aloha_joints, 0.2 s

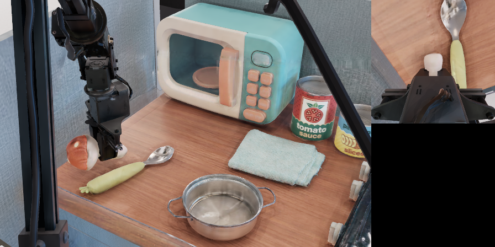R joints 35 21 18 0 47 60, 273 190 32, 3 1 -100, -44 -90 -3, 13. Camera -149 -211 425, 72 46 -52, 54 -84 0
[0.610, 0.373, 0.311, -0.009, 0.822, 1.055, 0.24]

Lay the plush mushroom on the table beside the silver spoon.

[0.596, 0.376, 0.356, -0.018, 0.789, 1.046, 0.00]
